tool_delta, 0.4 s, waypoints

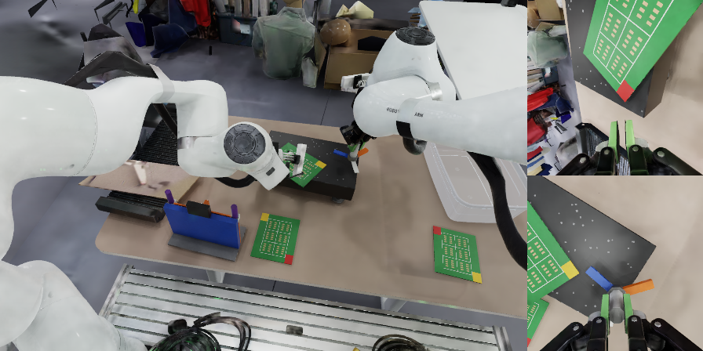R 246 620 641, -7 98 20, 95 1 31, 19. L -12 651 626, 6 76 64, -2 64 -76, 11. Camera 798, 0 76 65, 100 0 0

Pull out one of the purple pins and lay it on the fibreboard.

R514502503487500557481 L443519455472473460521
